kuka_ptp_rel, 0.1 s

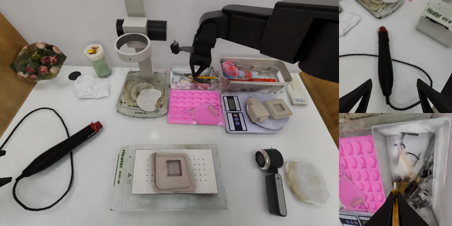R joints -74 14 94 -46 -83 50 74, 633 -76 62, -19 10 -98, 97 -13 -20, 7. L joints 69 -113 -108 116 47 -36 2, 281 392 141, 42 -55 -72, -79 -61 1, 69. Torso joints 80. Base. Camera 218 25 485, 50 0 -87, 0 -100 0

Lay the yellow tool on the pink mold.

R: PTP_REL {A1 -0.31, A2 0.01, A3 0.58, A4 -0.23, A5 -1.04, A6 -0.09, A7 -1.02}
R: GRIP(0.0)
L: GRIP(69.5)
